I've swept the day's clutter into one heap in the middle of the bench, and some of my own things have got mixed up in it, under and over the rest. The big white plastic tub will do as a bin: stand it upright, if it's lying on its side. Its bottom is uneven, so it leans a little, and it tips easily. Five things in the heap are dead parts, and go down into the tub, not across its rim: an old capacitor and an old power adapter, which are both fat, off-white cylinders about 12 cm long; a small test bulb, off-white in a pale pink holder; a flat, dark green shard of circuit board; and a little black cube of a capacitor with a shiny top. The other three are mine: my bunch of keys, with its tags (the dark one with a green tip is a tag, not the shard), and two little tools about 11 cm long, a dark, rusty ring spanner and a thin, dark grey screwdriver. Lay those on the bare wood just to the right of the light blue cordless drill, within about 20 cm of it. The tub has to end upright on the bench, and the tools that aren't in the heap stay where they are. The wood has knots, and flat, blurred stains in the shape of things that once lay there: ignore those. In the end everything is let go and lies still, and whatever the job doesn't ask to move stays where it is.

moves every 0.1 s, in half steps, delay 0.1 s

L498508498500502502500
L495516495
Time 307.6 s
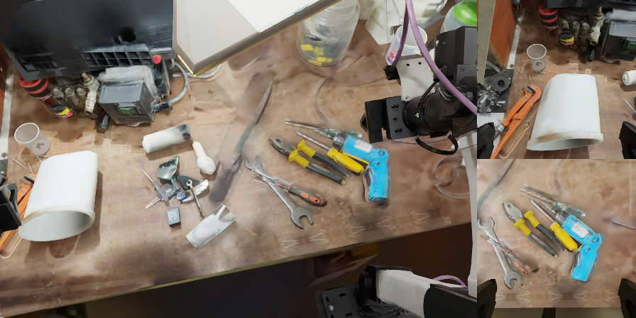C563 R568643340490589544599503515090 L392647308487558581598497518090

L490536490501508506500
L485548484504514511500
L483558484507520516460
L485558486510526521460
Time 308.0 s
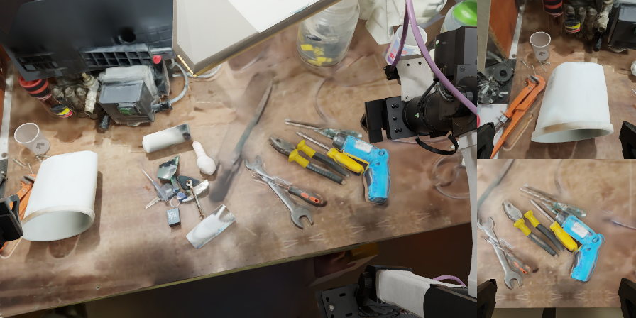C563 R568643340490589544599503515090 L389657304487560579598499517071

L486558489511530523471
L488556489515534524491
L488554491517534524495
L488554491517536524500
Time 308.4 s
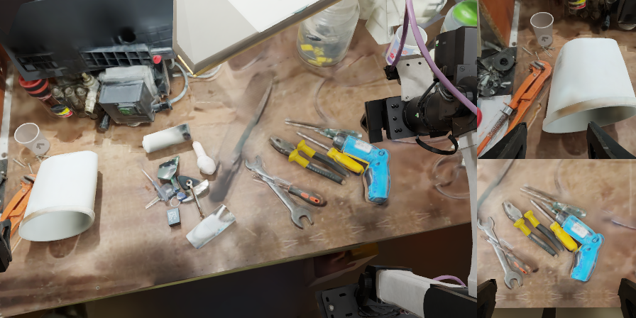C563 R568643340490589544599503515090 L385671299490559580599504509042

L490552492519536527500
L488554491519536525500
L496530499516530520500
L496528499516530520500
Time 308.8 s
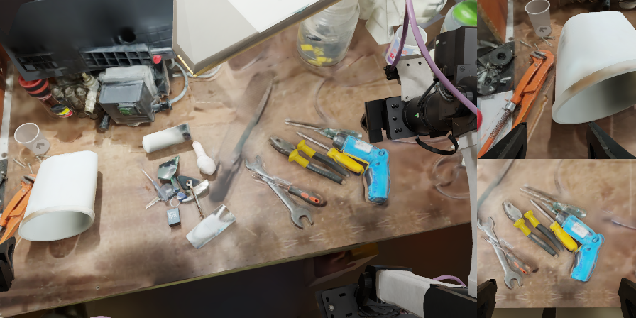C563 R568643340490589544599503515090 L382683296495556582599510500042

L494524499518528520500
L491530494517524518500
L497530495515522514500
L500518500515520514500
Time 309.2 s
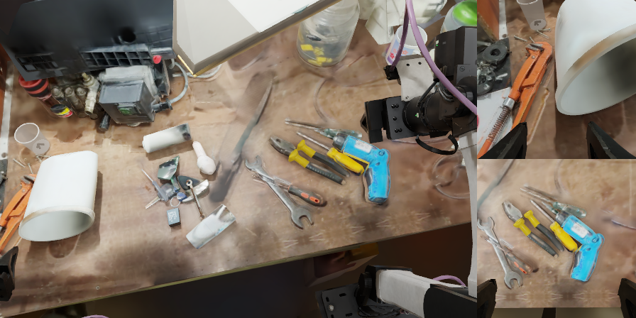C563 R568643340490589544599503515090 L380690294499553584598516492042

L500512500516518512500
L502510500512516509500
L502508500511514506500
L506504501511512504500
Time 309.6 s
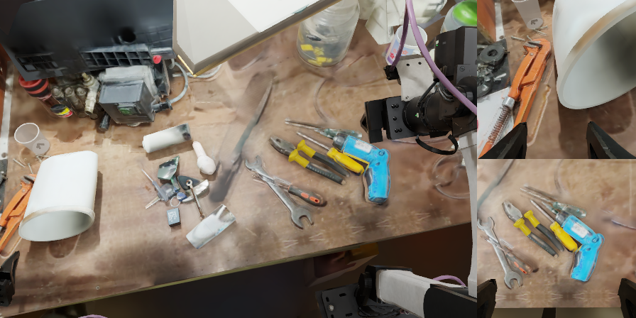C563 R568643340490589544599503515090 L378693293501551586597521487042

L506506499511510504500
L506508499510510502500
L507510497510510500500
L506504499508508500500
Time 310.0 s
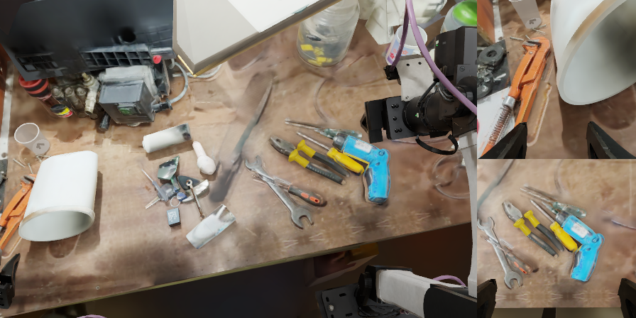C563 R568643340490589544599503515090 L378695293502550587596523485042

L508498502508508500500
L511492504508506500500
L511492504509506496500
L510492502509504496500
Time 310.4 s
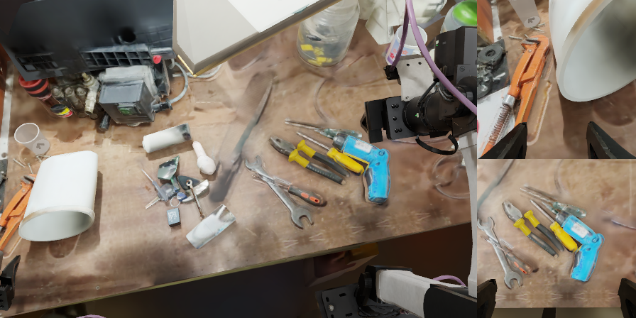C563 R568643340490589544599503515090 L377696293502550587596525484042

L512494503507504495500
L510496502505504495500
L508498502503502495500
L506500501
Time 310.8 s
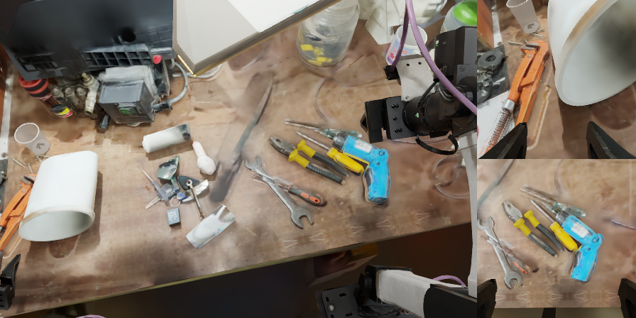C563 R568643340490589544599503515090 L378695293504547588595524483042

hold
hold
hold
hold
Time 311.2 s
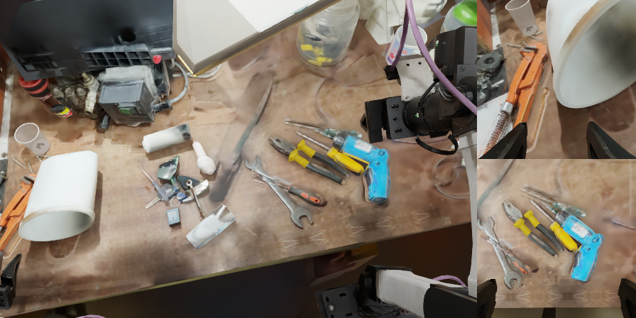C563 R568643340490589544599503515090 L379695293505546588595524483042

L504506517500500502500
L506512536
L503514554501500506500
L488512563499496512500
L473510560499490514500
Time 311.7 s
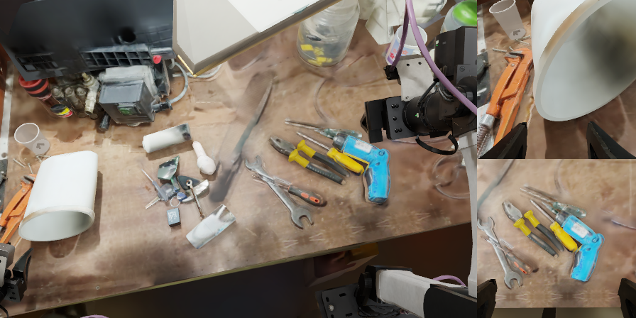C563 R568643340490589544599503515090 L384698299511546588595521478042

L467506558501488515500
L463502549503486513500
L464500545503486513500
L467494532503488513500
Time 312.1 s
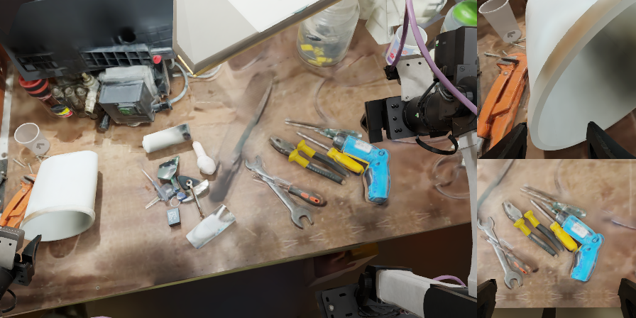C563 R568643340490589544599503515090 L383701307510547588595521478042

L471490520503490513500
L473488513503490513500
L477490509502492511500
L482492508500494510500
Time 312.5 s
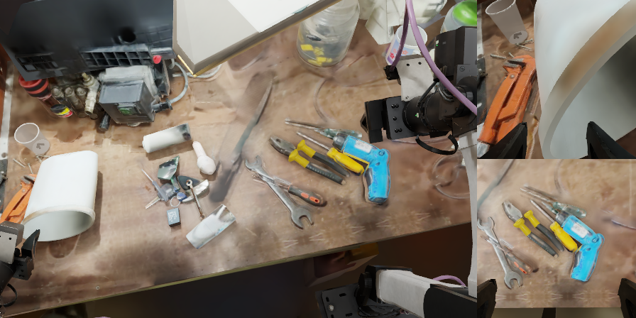C563 R568643340490589544599503515090 L381701308507546588595523481042

L484494507500494508500
L486494507500496508460
L487492505501496506460
L491494504501498504480
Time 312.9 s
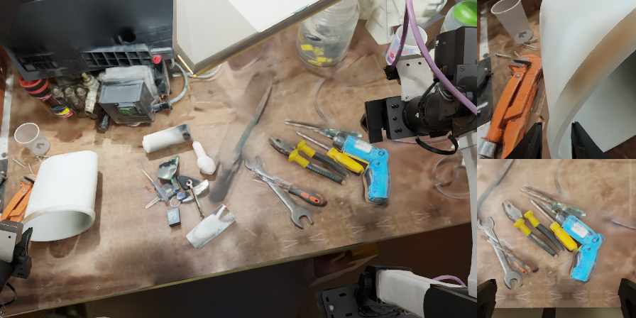C563 R568643340490589544599503515090 L380700309503547588595526483009

L498498502500500502491
L500498500500500500492
L500498502500500500492
L500482500
L500466500
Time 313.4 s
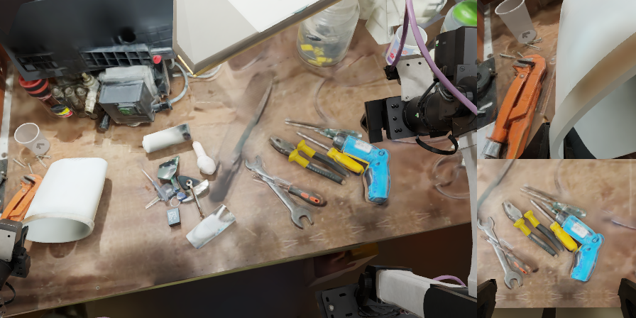C563 R568643340490589544599503515090 L380700309503547588595526483009

L500454500
L500446502
L504464501
L506484499
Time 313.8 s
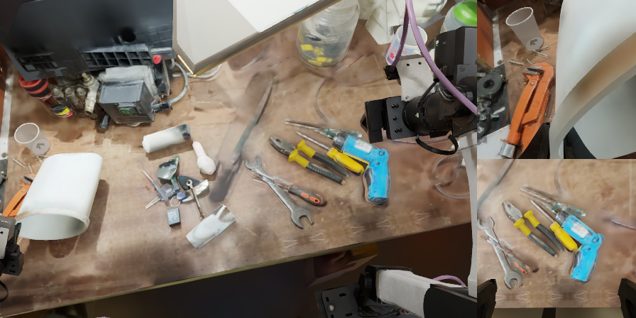C563 R568643340490589544599503515090 L378693309501547589594529484009

L507496497
L506496499
L503492503
L502490502
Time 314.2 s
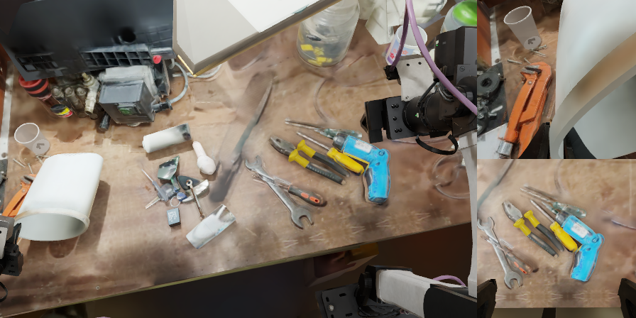C563 R568643340490589544599503515090 L379694308502548588595526484009

L501488504
L501488504
L501490504
L502494502
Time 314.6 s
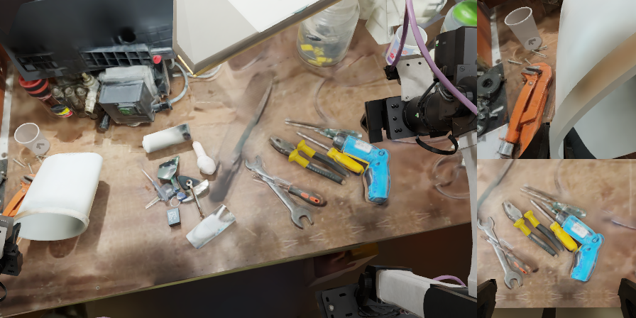C563 R568643340490589544599503515090 L379693309502548588595527484009

L504496501
L504498501
hold
hold
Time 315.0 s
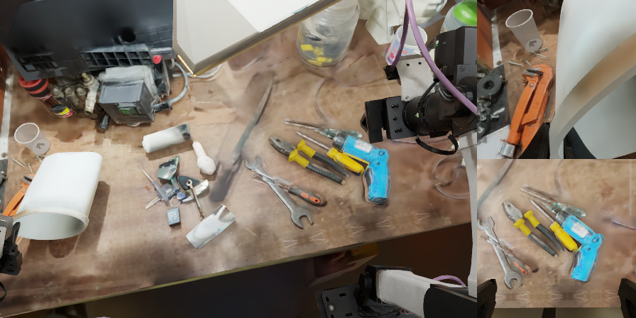C563 R568643340490589544599503515090 L379693309502547588595527483009

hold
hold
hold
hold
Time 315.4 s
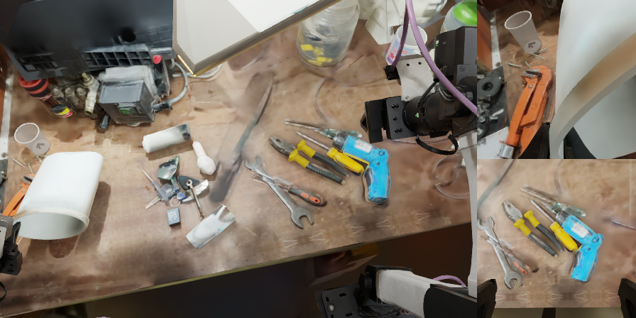C563 R568643340490589544599503515090 L380692309503547588595526483009

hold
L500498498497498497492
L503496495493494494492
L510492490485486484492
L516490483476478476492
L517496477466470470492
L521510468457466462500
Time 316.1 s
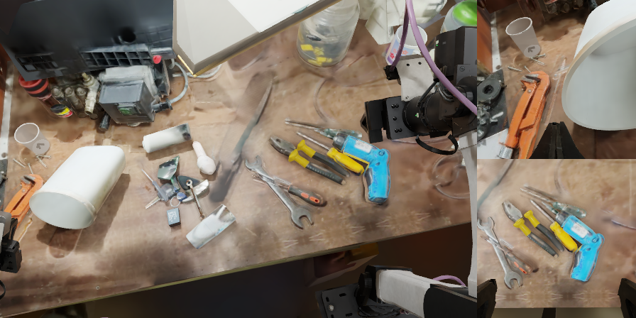C563 R568643340490589544599503515090 L382686309502549587597522485000

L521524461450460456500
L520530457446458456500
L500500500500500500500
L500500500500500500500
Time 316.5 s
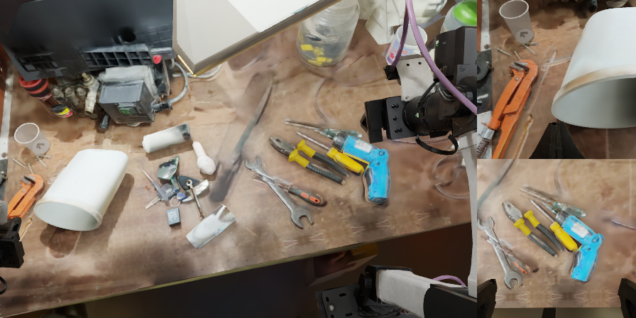C563 R568643340490589544599503515090 L386684308503560580600505493000

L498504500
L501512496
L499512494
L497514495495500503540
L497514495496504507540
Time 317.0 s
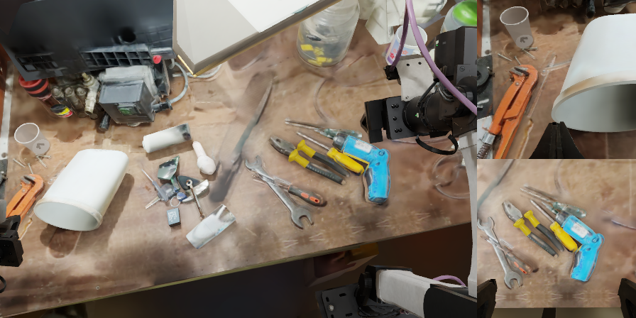C563 R568643340490589544599503515090 L386683309503557582599507492014

L495518497497514516528
L492522498499522524500
L491526502503530531500
L487524501508534537500
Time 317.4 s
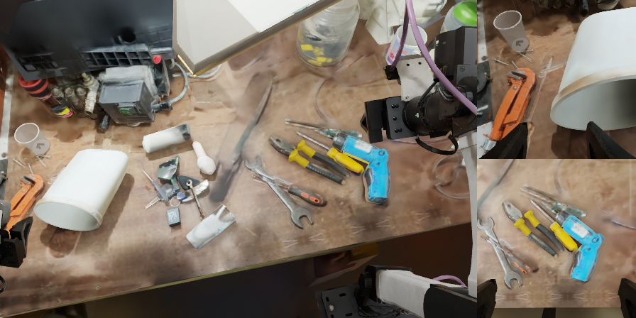C563 R568643340490589544599503515090 L386684309506557582597515482041

L487522501514538540500
L492526500516540538500
L498530502521542535500
L502532502524542532500
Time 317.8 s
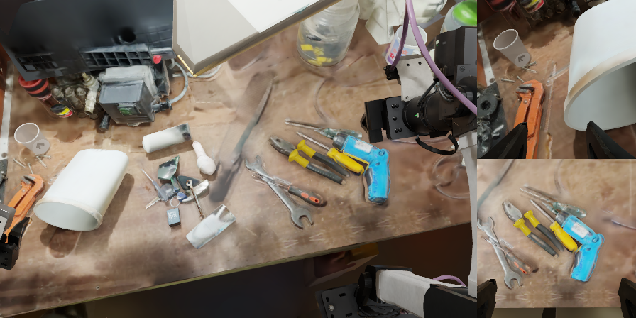C563 R568643340490589544599503515090 L384684311512550585588533467041

L509536504527544528500
L515536507527544524500
L525540516526542520500
L530542521523538515500
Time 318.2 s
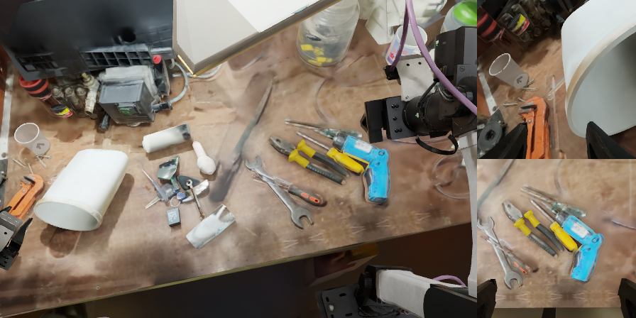C563 R568643340490589544599503515090 L385688314526541588576548455041

L532538530516528512500
L535536536511520506500
L531530535505510503500
L522530531
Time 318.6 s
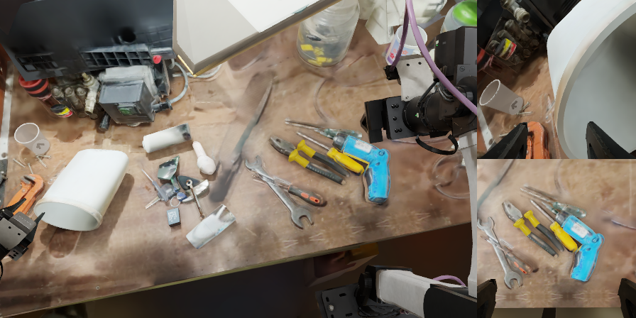C563 R568643340490589544599503515090 L390691320536535587566556450041

L512526521
L503528513495492497500
L498530502491490496500
L497534495489490496500
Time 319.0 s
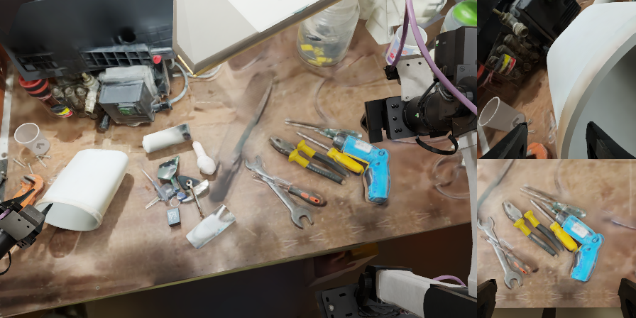C563 R568643340490589544599503515090 L392690324538531587564559451041

L497534493487492495500
L498536491487492495500
L500538492487492495500
L500534492487494495500
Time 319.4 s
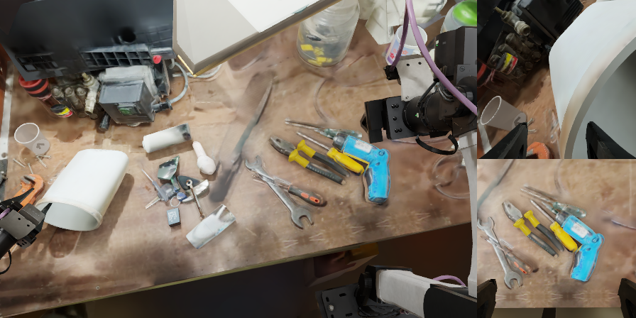C563 R568643340490589544599503515090 L391692324536533587565558451041

L499522494491496496460
L498508498496498499460
L500504498498500500480
L501508496496498499493
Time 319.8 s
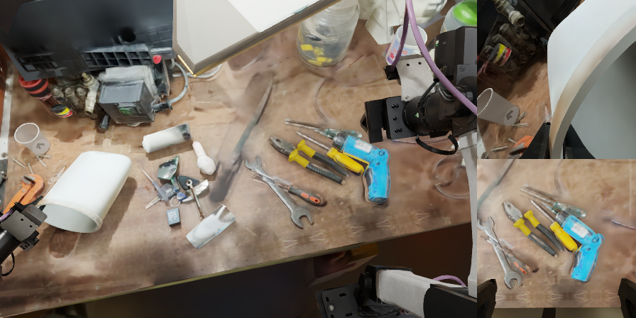C563 R568643340490589544599503515090 L391694324536534587567556451008

L501508496496498499493
L501508496496498499493
L501508496
L501506496
L501492496
L503476497
L500460498
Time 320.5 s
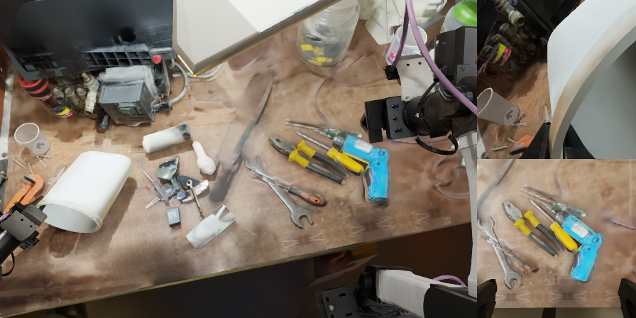C563 R568643340490589544599503515090 L392693323535535587568554450008

L500448500
L497452505505502503493
L496454511509504504493
L495458515513506505493
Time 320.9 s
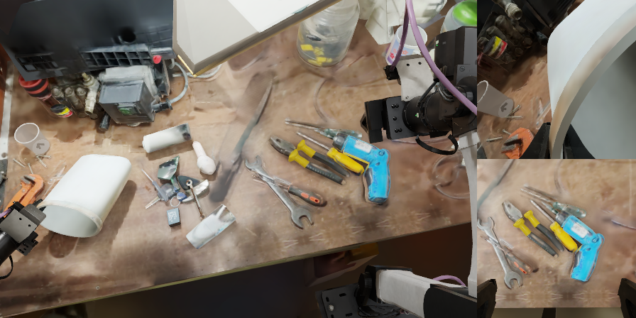C563 R568643340490589544599503515090 L392693321534540585570550449008

L495456515515506505493
L495456515515506507493
L495456515517506508493
L495458515517506508493
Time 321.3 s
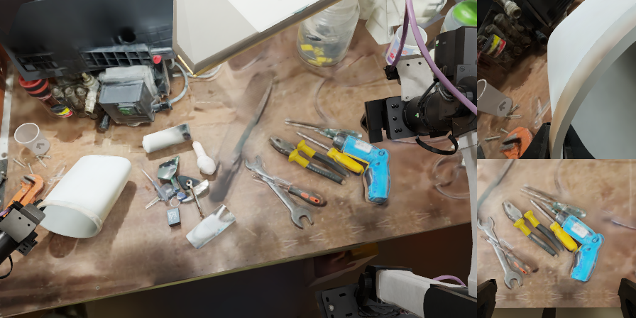C563 R568643340490589544599503515090 L392692321534540585570550449008

L497466512513506505493
L502476509512506503493
L503484505508506502493
L504490501506504501493
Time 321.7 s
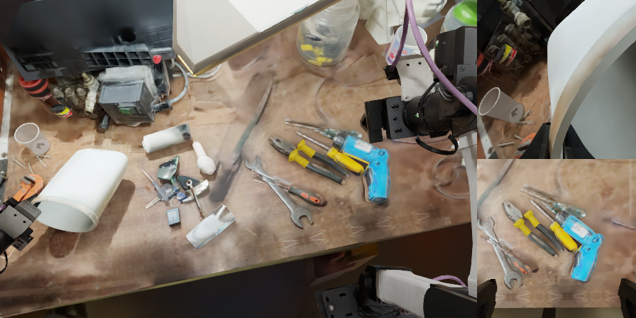C563 R568643340490589544599503515090 L391688323534537586568554450008

L502496500
hold
hold
hold
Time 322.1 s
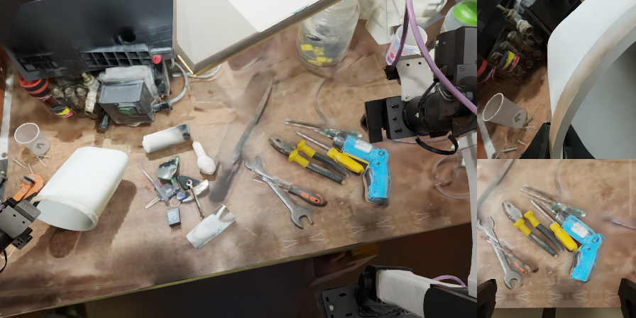C563 R568643340490589544599503515090 L392687323535535587567556450008

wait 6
L499500496493494496493
L499496494489492494493
L501492488478482487493
L499488485469474481493
L498492481460466477493
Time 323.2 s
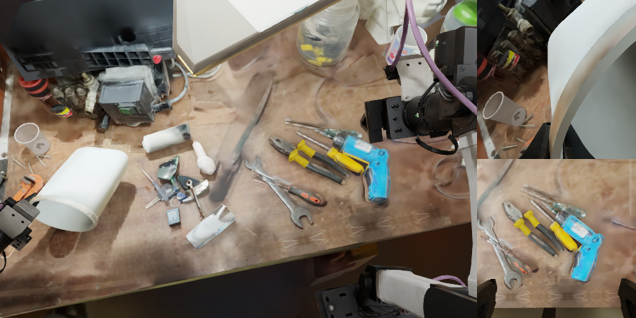C563 R568643340490589544599503515090 L392685322533538587570552451008

L496498479455462474493
L495508474449460471493
L496514472448458468493
L496514471448458468493
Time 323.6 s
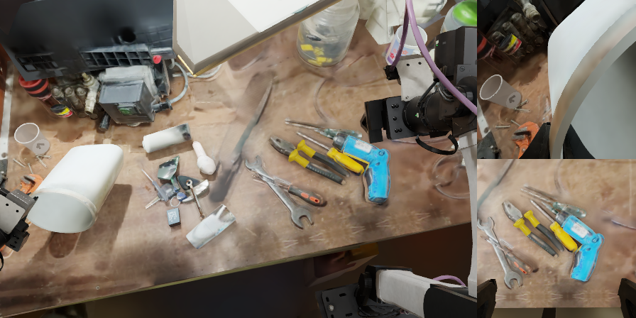C563 R568643340490589544599503515090 L392682320525550583581536454008

L499510469448458468493
L499508467447456470493
L499506467449456471493
L499506467449456472493
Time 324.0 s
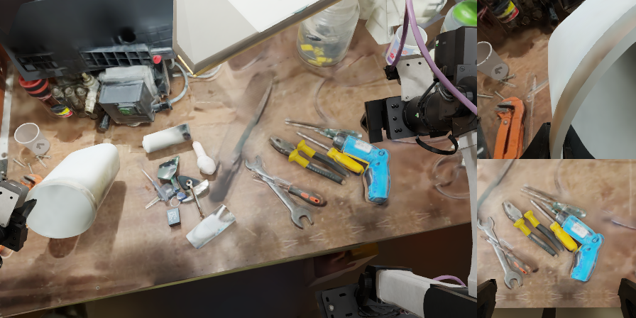C563 R568643340490589544599503515090 L392681317519564575592516463008

L497508465449456472493
L497508467449458472493
L497512465449458472493
L499518465447458472493
